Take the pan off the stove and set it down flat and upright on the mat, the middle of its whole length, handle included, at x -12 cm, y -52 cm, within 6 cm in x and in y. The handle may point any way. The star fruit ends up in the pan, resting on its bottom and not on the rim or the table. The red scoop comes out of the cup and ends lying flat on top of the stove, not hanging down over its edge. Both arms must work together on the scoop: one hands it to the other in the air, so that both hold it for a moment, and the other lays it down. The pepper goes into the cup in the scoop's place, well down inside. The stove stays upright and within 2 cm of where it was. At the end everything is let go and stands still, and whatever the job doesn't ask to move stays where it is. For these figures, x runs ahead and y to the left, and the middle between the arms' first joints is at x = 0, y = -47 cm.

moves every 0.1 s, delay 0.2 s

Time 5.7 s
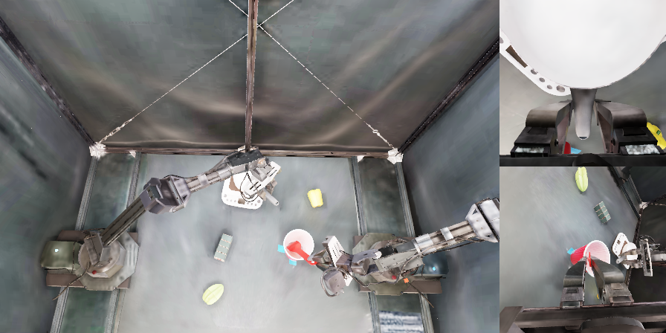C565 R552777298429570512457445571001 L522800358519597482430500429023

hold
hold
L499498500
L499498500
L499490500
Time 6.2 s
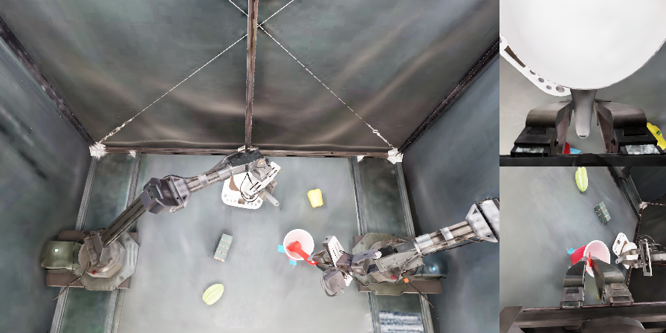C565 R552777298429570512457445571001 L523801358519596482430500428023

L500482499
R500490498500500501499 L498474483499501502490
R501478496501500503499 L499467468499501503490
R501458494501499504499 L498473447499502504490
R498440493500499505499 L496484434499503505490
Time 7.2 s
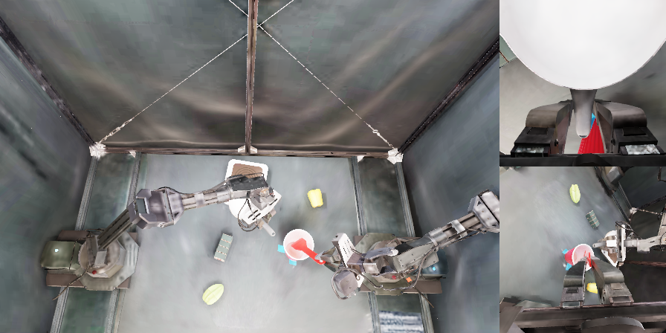C565 R554752295430570513456444570001 L517794324505597477428487432023

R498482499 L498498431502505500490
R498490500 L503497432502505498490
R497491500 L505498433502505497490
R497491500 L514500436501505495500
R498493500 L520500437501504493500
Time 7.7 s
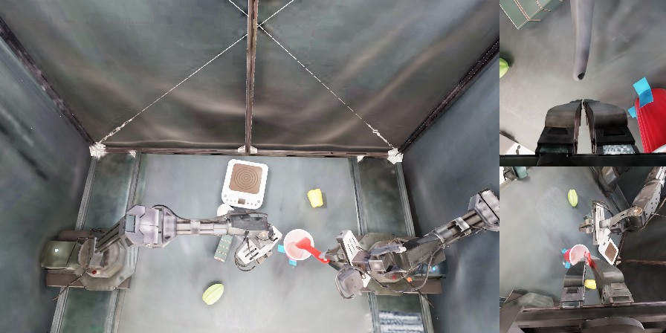C565 R555746295430571512457445571001 L516795294502598479423488438000

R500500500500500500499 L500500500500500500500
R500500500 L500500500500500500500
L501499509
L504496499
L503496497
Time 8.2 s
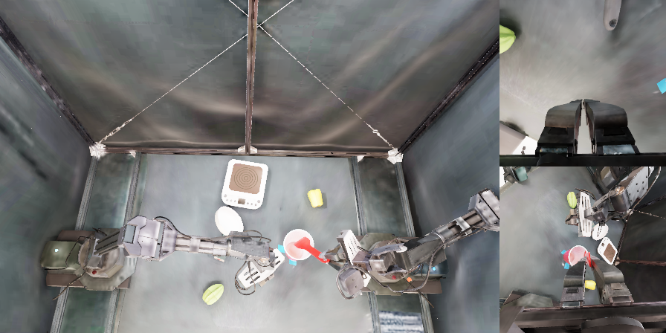C565 R554745295430570512457445571001 L517795283504598479421491440000

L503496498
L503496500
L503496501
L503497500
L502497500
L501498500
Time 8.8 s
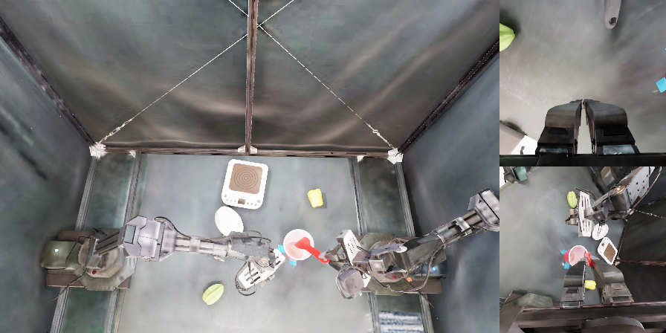C565 R554745295430571512457445571001 L518795282505598479421491440000

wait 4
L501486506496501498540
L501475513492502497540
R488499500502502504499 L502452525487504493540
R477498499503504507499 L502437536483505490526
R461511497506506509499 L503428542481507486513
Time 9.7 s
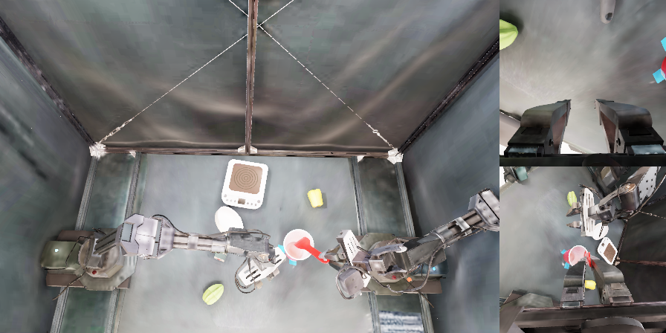C565 R553745295429570513458444571001 L518786284508595471418490444043

R451523498509507510499 L502428542480508484505
R449537498510504508499 L503450543480509484500
R453546500510502506499 L506470546480509485500
R464540501507500504499 L508499525486505491500
R473533504505499502499 L509521502492502497500
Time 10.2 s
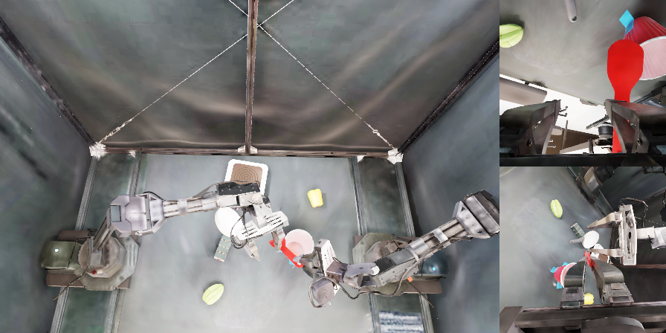C565 R532754292422557526473433569001 L520758302523579443409497458056

R486518505503500501499 L507522488497501500500
R496509506 L502519488498501502500
R502503506 L500514493498501503500
R504502506 L499513498498501503500
R504501506 L499512499498501503500
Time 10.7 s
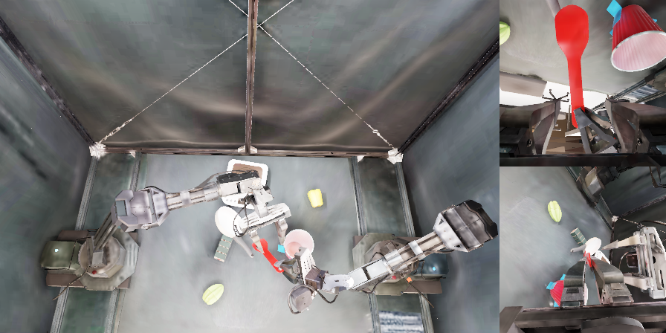C565 R525762292421555527474429566001 L523761303526575439409499459056

R504502506 L500512499
R503501505 L500509500
R502499504 L500505501
R502499503 L500502500
R501500502
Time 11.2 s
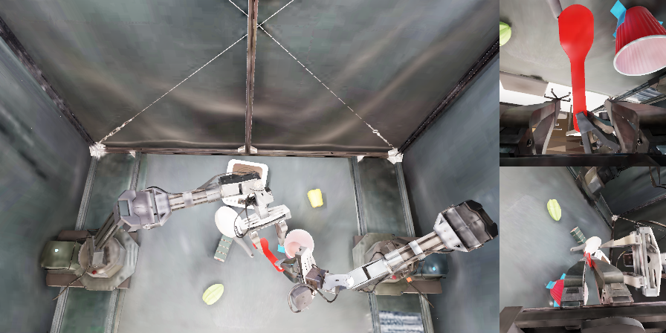C565 R525762293421555528474429566001 L523763303524574438409496460056

L500501502
hold
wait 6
L498503499502496498500
L497507498503492496500
L500513490503493496500
